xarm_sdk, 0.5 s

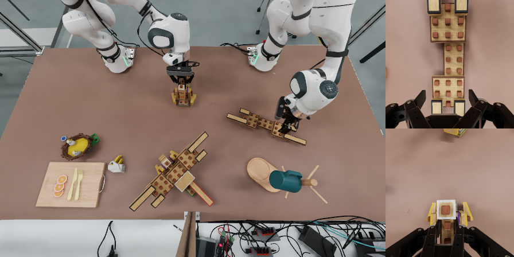R 283 -46 164, 27 -3 -96, -6 -100 1, 32. L 501 521 92, 1 1 -100, -93 37 -1, 89. Camera 827 28 939, -34 -2 -94, 0 100 -2
right.set_servo_cartesian([283.1, -45.8, 163.9, 179.5, -16.0, -3.4])
right.set_gripper_position(306)
left.set_servo_cartesian([500.5, 520.7, 92.2, -179.6, 0.8, -111.5])
left.set_gripper_position(847)

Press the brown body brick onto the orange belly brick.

right.set_servo_cartesian([282.0, -46.6, 158.4, 179.6, -15.8, -3.4])
right.set_gripper_position(0)
left.set_servo_cartesian([500.7, 520.7, 92.2, -179.6, 0.7, -111.5])
left.set_gripper_position(850)
